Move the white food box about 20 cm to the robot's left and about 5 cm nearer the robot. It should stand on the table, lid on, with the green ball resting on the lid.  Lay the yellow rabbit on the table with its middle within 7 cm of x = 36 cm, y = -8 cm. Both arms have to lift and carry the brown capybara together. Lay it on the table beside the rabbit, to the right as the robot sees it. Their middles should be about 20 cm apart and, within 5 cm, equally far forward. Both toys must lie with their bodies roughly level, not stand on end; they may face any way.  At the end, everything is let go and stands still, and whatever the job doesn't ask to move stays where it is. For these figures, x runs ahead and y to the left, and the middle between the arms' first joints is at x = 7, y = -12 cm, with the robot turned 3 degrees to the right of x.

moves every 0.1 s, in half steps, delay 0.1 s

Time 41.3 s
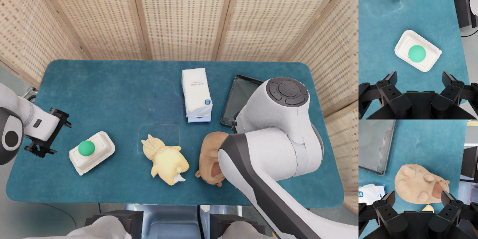C569 R549659286500600500497500400085e569548179 L404659291500600500467500406085e428547185

hold
hold
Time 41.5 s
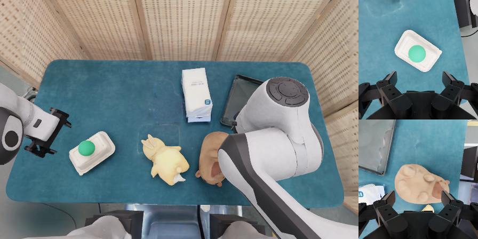C569 R549659286500600500497500400085e569548179 L404659291500600500467500406085e428547185

done
